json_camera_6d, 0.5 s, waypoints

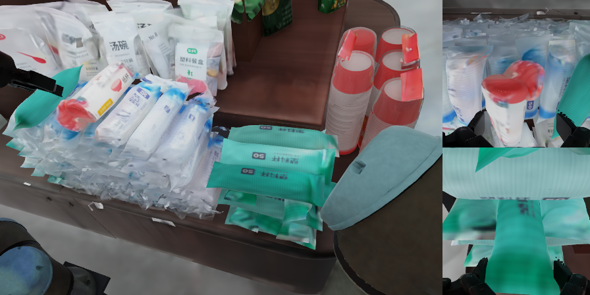R 335 136 860, -51 34 79, 35 -76 55, 81. L -428 -141 765, 29 16 94, -93 -16 31, 88. Camera 965, -17 -62 -77
{"right": {"position": [0.335, 0.136, 0.860], "rotation": [-0.790, -0.553, -0.267, 0.348, -0.761, 0.548], "gripper": 0.081}, "left": {"position": [-0.428, -0.141, 0.765], "rotation": [-0.206, 0.973, -0.104, -0.935, -0.165, 0.315], "gripper": 0.088}}

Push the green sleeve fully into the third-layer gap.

{"right": {"position": [0.365, 0.141, 0.848], "rotation": [-0.790, -0.551, -0.268, 0.347, -0.762, 0.547], "gripper": 0.041}, "left": {"position": [-0.428, -0.141, 0.765], "rotation": [-0.206, 0.973, -0.104, -0.935, -0.165, 0.314], "gripper": 0.088}}
